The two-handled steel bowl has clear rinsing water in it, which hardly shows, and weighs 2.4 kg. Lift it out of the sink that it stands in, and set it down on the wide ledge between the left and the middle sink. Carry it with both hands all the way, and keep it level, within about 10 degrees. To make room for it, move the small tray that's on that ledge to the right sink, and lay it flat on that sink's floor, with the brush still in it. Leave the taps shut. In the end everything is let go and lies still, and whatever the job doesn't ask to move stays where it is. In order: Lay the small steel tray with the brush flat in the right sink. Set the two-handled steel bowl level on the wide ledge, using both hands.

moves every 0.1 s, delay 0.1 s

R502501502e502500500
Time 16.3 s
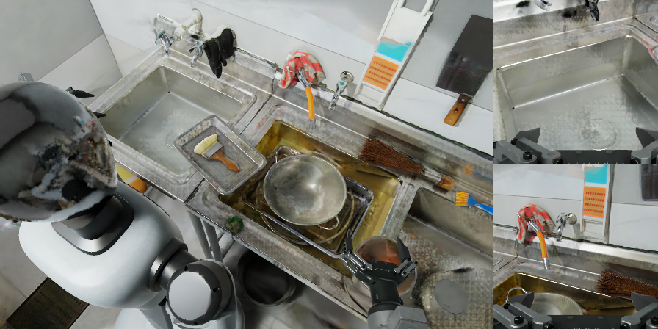C558 R568671318514531594599499485102e488685203 L376707444567557548557502418102e302674322

R506503506498500497500e509498501
R513506513496499493500e518497502
R519508520495498489500e528495503
R524509528493498486500e535492506
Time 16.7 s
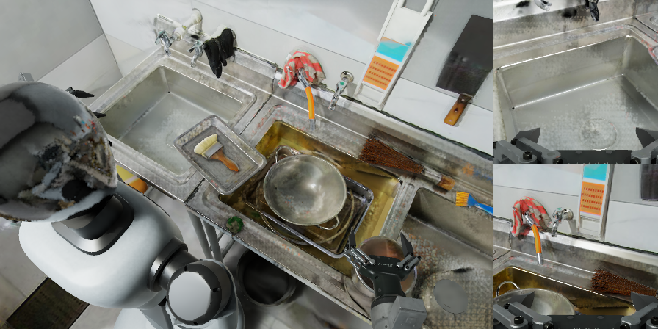C558 R572673322516533593599491486102e494684204 L376707444567557548557502418102e302674322

R527508535492497484500e543490509
R528506543492495480500e549487513
R528503550492494477500e552484517
R523499559492492474500e556480522
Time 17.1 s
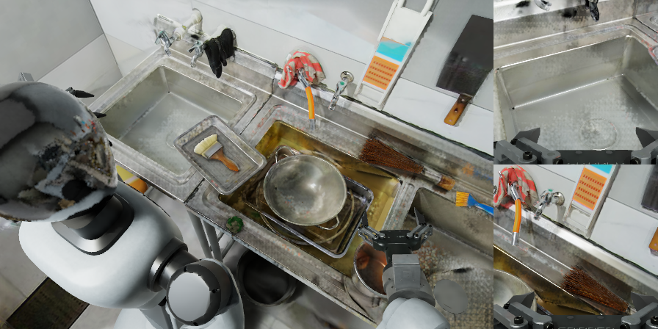C558 R584676337523538589593463492102e511679208 L376707444567557548557502418102e302674322

R518493567493489470500e557476528
R509489574494487468500e557472534
R497486581495485467500e556468540
R482484586495481465500e553464547
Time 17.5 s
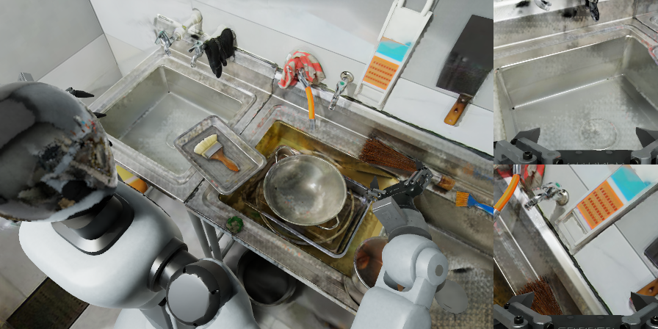C558 R591671366527535590565425510102e534669220 L376707444567557548557502418102e302674322

R466484588496478464500e548461552
R450488587497475464500e542459556
R434496583497471465500e535458560
R423503574497469466500e527454562
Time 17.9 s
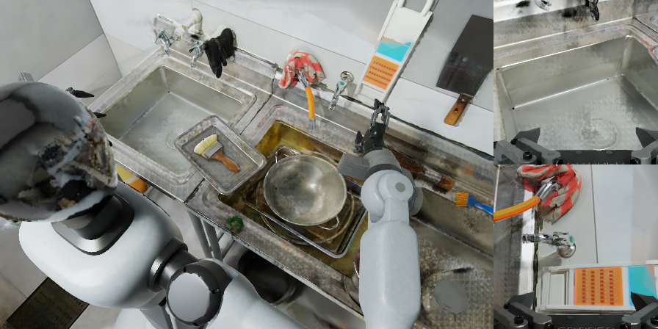C558 R575665402512528595510404526102e552653242 L376707444567557548557502418102e302674322

R415513562496468467500e519454564
R408525549494467469500e511455564
R409535535493466471500e504456564
R415545520492467473500e497459561
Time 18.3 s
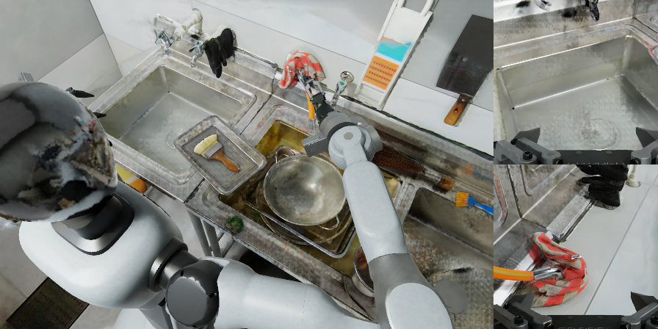C558 R538671426480534592452415522102e560635268 L376707444567557548557502418102e302674322

R425552507490469475500e491462558
R435554496489470477500e486465554
R449552488489473479500e483469549
R463550482488476482500e481473543
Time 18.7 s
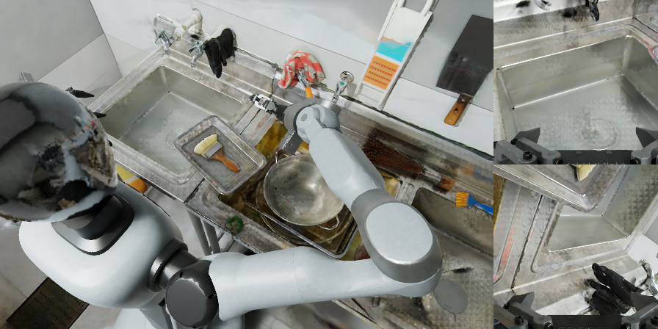C558 R507692427458557570420440501102e556619291 L376707444567557548557502418102e302674322

R474545479489479484500e481477538
R485538481490484486500e482481531
R491530483492487488500e484486524
R495520487494491491500e488490517
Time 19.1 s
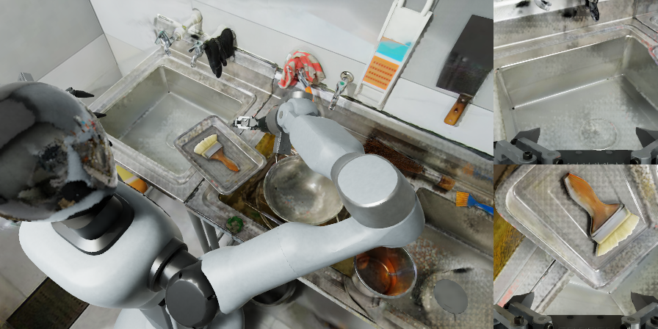C558 R497709419456576548411458484102e549611305 L376707444567557548557502418102e302674322

R498512492496495495500e493494510
R500504498e497497504
R502501500
hold
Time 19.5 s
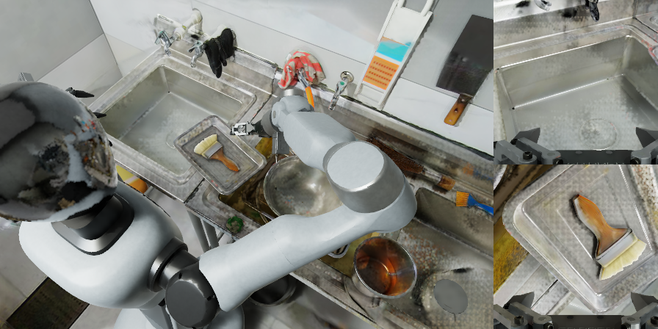C558 R495713416458581541409463480102e546609310 L376707444567557548557502418102e302674322

hold
hold
R500508505499494501460
R499515510497488502460
R499520514496486503460
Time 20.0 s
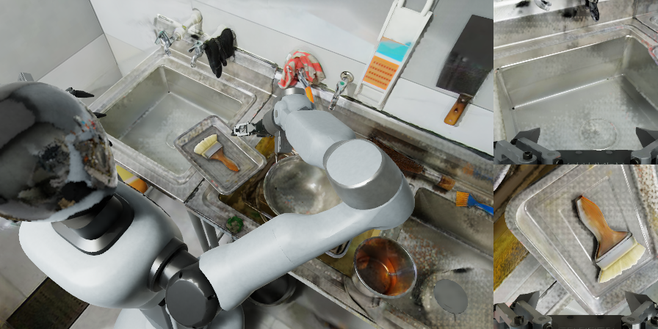C558 R495715417454581537411462474083e546610313 L376707444567557548557502418102e302674322

R499519517497485503460e484510544
R500520518497485503468e479510547
R504522517496485501481
R504523517496485502494
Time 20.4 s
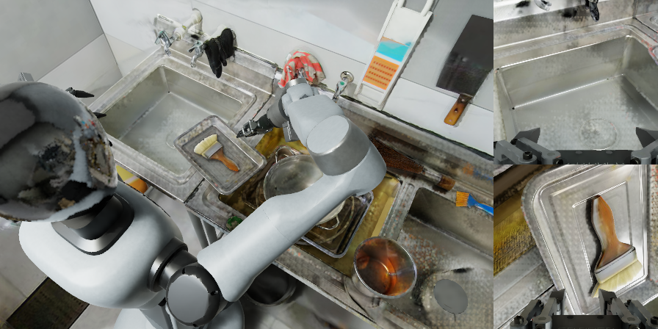C558 R494723422443580520422456456033e540616330 L376707444567557548557502418102e302674322

R501522518497485502500
R495523513496487503500
R489523507494488504500
R490519504497494502500
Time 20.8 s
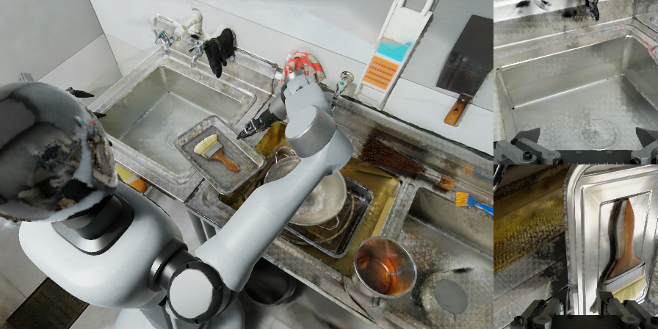C558 R492731426437578501436449443030e534628346 L376707444567557548557502418102e302674322

R493514504
R495507501
R494505499e506509498
R496503500500500500470e506508498
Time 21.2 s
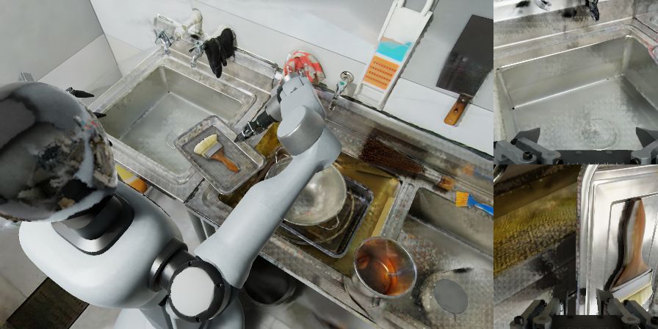C558 R490736427437578498437448442030e531633350 L376707444567557548557502418102e302674322

R497500500500500501470
R498500500500500501482
R498500500500500501489
R499500500500500500489
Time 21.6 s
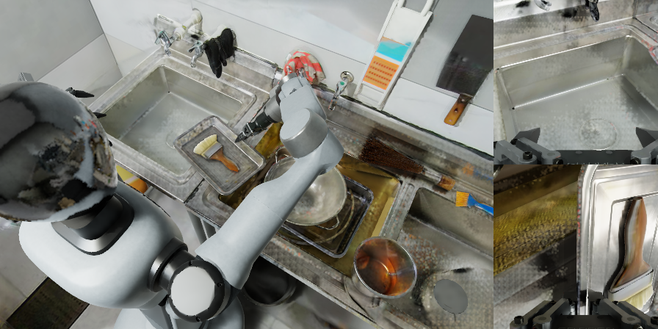C558 R489737427437578498438448442011e532635350 L376707444567557548557502418102e302674322

R499500500500500500489
R499494500497500503490
R499488500494500506490
R502478500495505506490
R504471498496510505490
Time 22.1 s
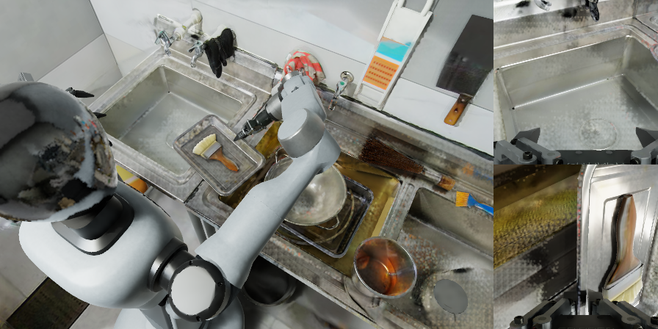C558 R488733426432573494441441446011e532636350 L376707444567557548557502418102e302674322

R507462494497514504490
R505459490498516504490
R502473491499508503490
R498490495e501491495
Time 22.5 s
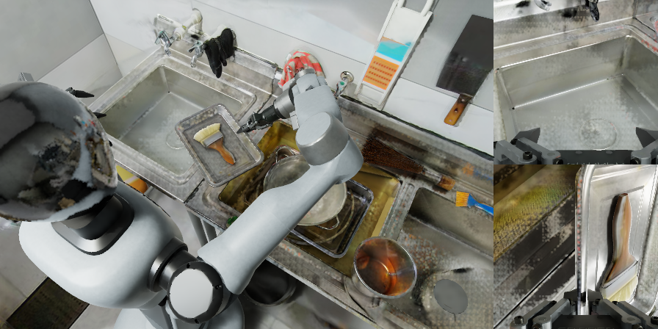C558 R491720424428570505434436460011e539628341 L376707444567557548557502418102e302674322

R496499498
hold
R499498500
R499498500
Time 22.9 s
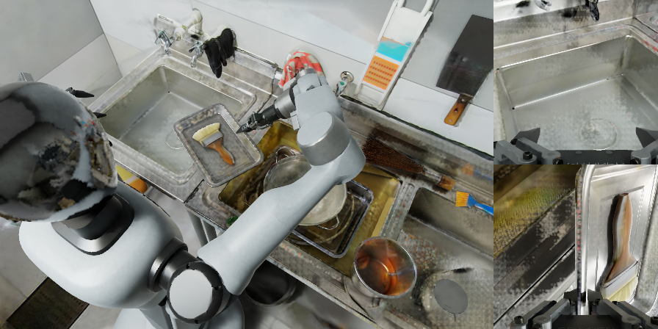C558 R491719423428569505435435461010e539627339 L376707444567557548557502418102e302674322

hold
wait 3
R509499494500505500490
R519498488500509500490
R528497481500511500490
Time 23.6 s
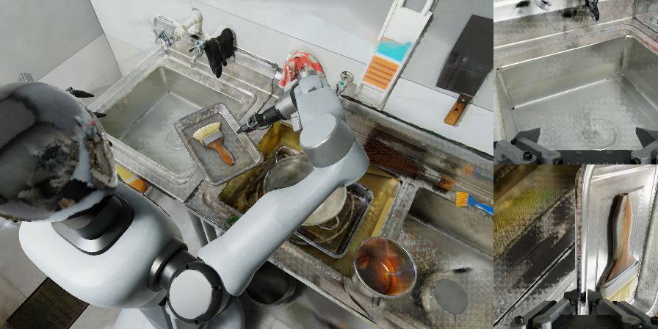C558 R493718422428569508433435463010e541625336 L376707444567557548557502418102e302674322

R529497479500512501490e507476472
R529497478499513501490e502473474
R521502484498508498490
R520500484499508500490
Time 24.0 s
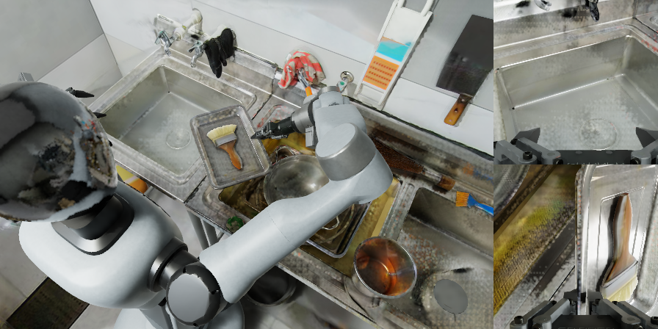C558 R504717415430568520429434475010e545617325 L376707444567557548557502418102e302674322

R524498482500511501490e502483477
R533498479500513500490e500480473
R521501484499507499490
R519500485500508500490
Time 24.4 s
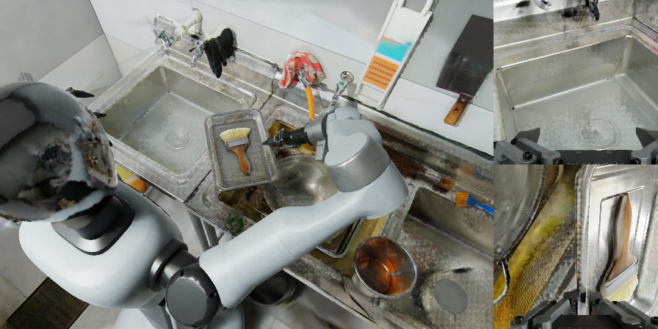C558 R514716408433568530427434486010e546611316 L376707444567557548557502418102e302674322

R524499482500511500490e500486477
R531498478500513500490e498484474
R520500485499508499490
R520500485499508500490
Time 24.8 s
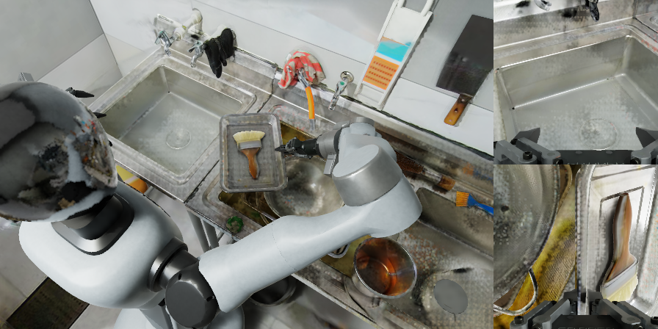C558 R523715402438568540425434497010e546607307 L376707444567557548557502418102e302674322

R525498482500511500490
R532499478500514500490e498489473
R518499486500508500490e495490488
R518500485499507499490
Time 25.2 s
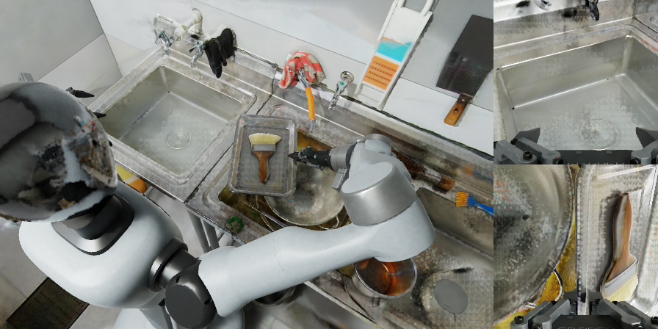C558 R533715395445567549426433508010e547604297 L376707444567557548557502418102e302674322

R525498482500511500490
R531498479500514500490
R519500486500508500490e496493488
R518499486500508500490e495493491
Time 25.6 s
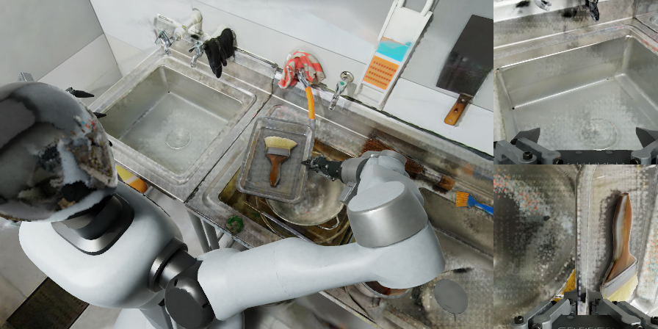C558 R543714389453567556428433519010e546602289 L376707444567557548557502418102e302674322

R525499482499511499490
R531499479499513499490
R519499487500508500490
R519499486500508500490
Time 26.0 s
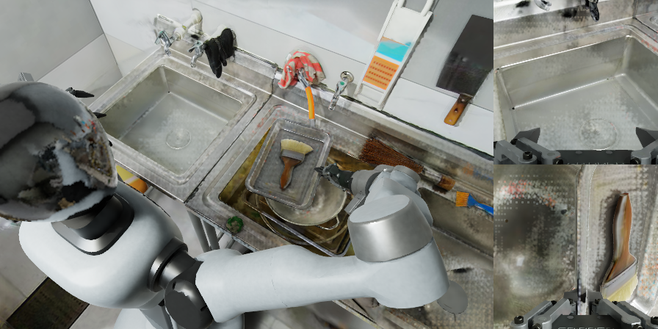C558 R552713382462568562431434530010e544600282 L376707444567557548557502418102e302674322

R526499483500511500490
R532499479500513499490
R519500487500508499490e494494494
R518499487499508500490e494494496
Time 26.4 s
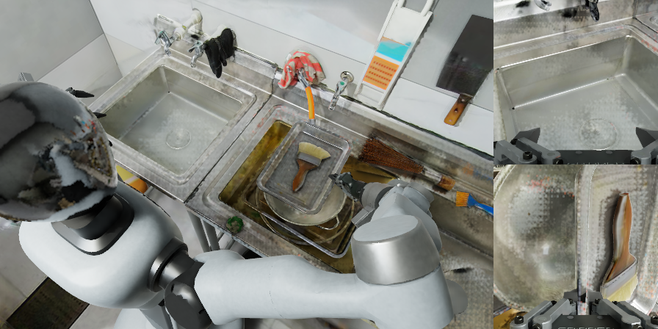C558 R562713376471568568436434539010e542599276 L376707444567557548557502418102e302674322

R525499483499511500490
R532499479499513499490
R518500487500508499490
R519499488500508499490
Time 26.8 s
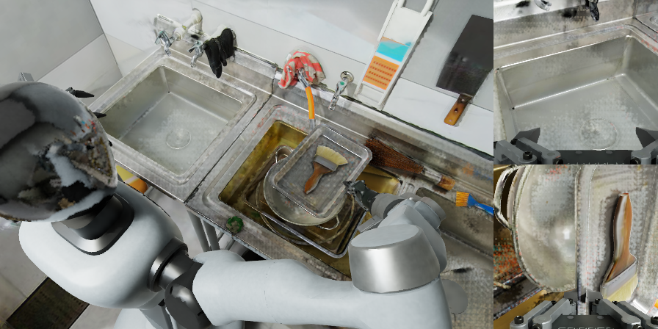C558 R572712370482568571443434549010e540597273 L376707444567557548557502418102e302674322

R526499484499511500490
R532499480499513499490
R533499481499514499490
R532499481499514499490
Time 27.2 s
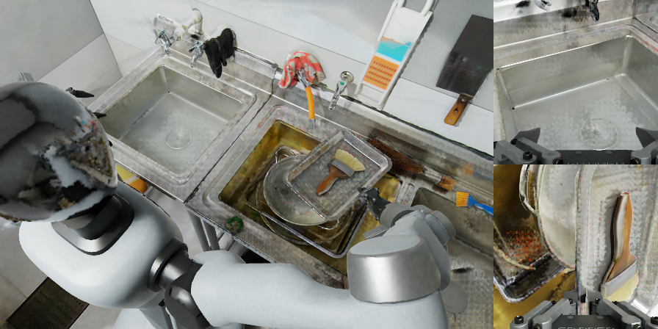C558 R582712364494569573451435558010e538596270 L376707444567557548557502418102e302674322

R530499481499513499490
R531499481499513499490
R532500481499513499490
R531499482499513499490
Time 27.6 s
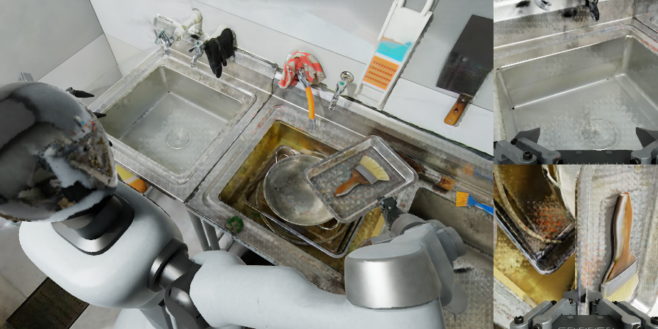C558 R595711356509569572464435567010e537595268 L376707444567557548557502418102e302674322

R531499482498513499490
R532500481498514499490
R530500483499513499490
R528502482498513499490
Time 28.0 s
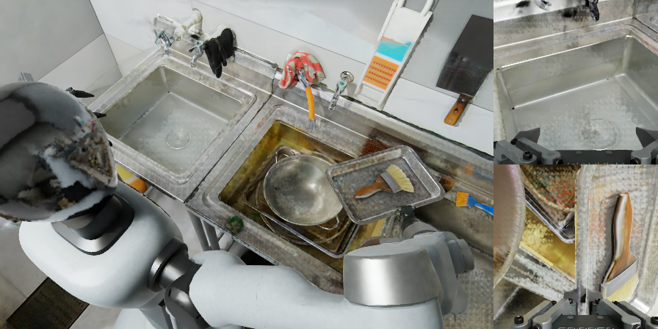C558 R607711349523570568478436574010e536594268 L376707444567557548557502418102e302674322

R531503481498514499490
R526503483498512499490
R526505481498512500490
R528507479499514500490
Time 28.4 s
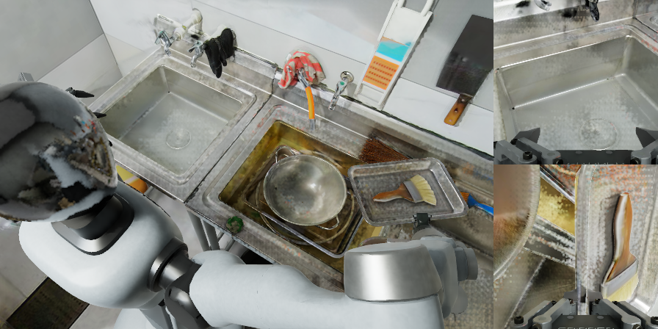C558 R618712343536571561493437577010e536594268 L376707444567557548557502418102e302674322

R525506481499512499490
R523508481498512500490
R526509478498514500490
R525508480498512499490
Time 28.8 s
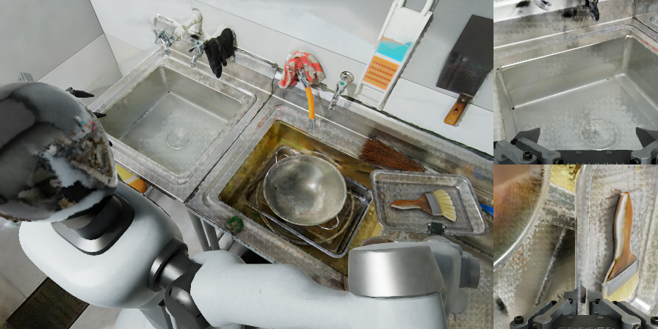C558 R628715334547572551509438578010e538596269 L376707444567557548557502418102e302674322

R523510480499511500490
R525511479499511500490
R527512476498512500490
R518506486499507500490
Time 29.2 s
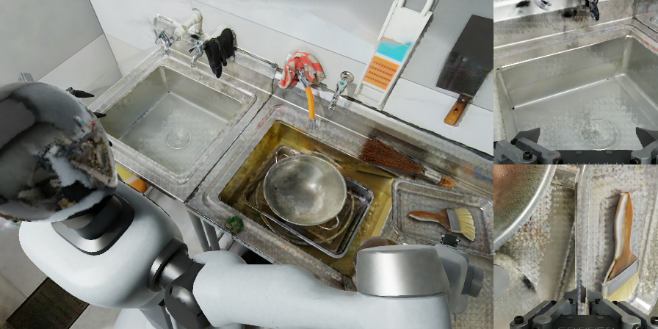C558 R638720325555573541523440576010e541599270 L376707444567557548557502418102e302674322

R517506486499505499490
R522510480499508500490
R525514475499509500490
R519508484499505499490
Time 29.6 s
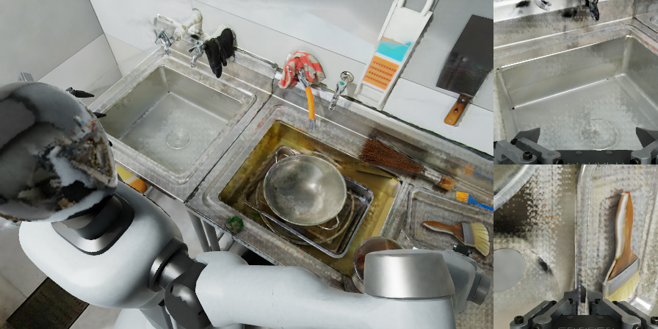C558 R646724318559573534531440574010e545603269 L376707444567557548557502418102e302674322

R518509484499504500490
R522513480499505500490
R525516475498506500490
R517511483499504500490
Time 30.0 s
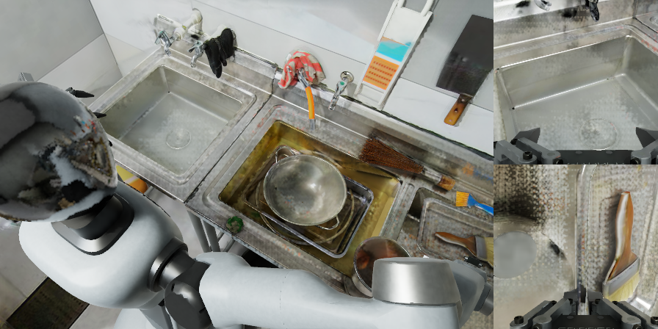C558 R653729310561574529537441572010e549609269 L376707444567557548557502418102e302674322

R517512486499503500490
R520519484499503500490
R522524480498504500490
R515516486
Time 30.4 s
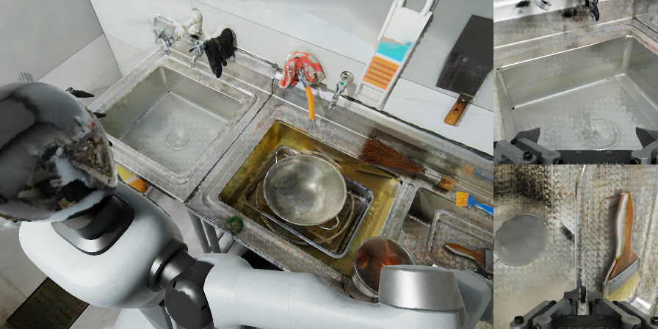C558 R660737303562574525541442571010e553616268 L376707444567557548557502418102e302674322

R512518492499501500490
R513526494499501500490
R512534490498502501490
R509521493
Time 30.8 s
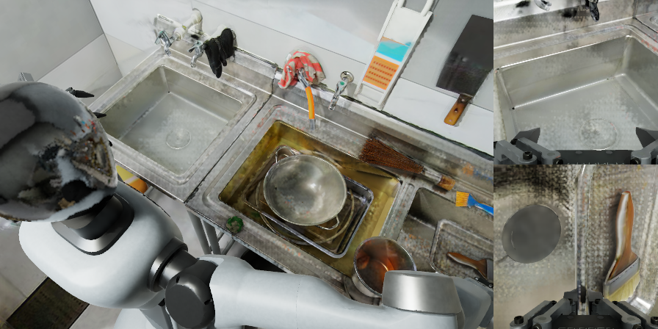C558 R665747299562575522543444570010e557625269 L376707444567557548557502418102e302674322

R507521498
R507529501499500500490
R505537499498501501490
R504524498
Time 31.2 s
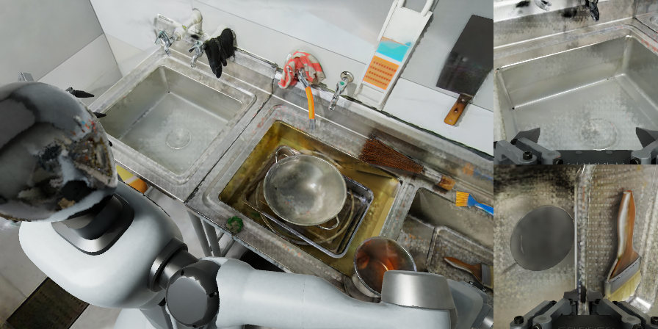C558 R667758299562576520545445571010e561635271 L376707444567557548557502418102e302674322

R504522501
R505525502
R502528501498500501490
R503521501
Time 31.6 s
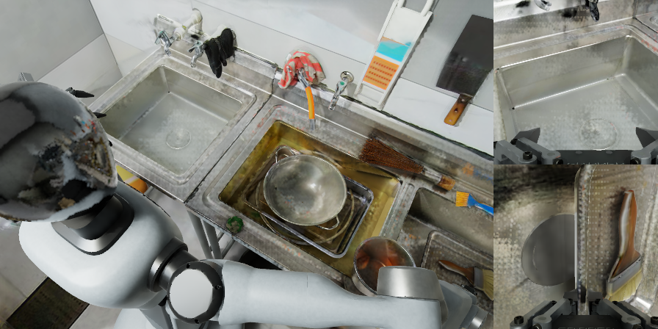C558 R668769299561577519546446571010e563644275 L376707444567557548557502418102e302674322

R504515503
R502513501
R499513499
R498512499
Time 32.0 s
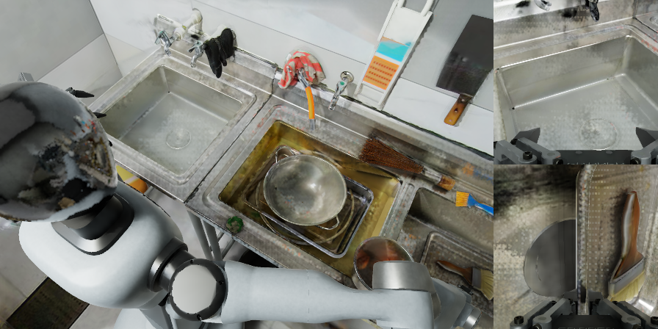C558 R670774300562576519546446571011e564650279 L376707444567557548557502418102e302674322

R498510500
R498509500
R498508500
R498508499
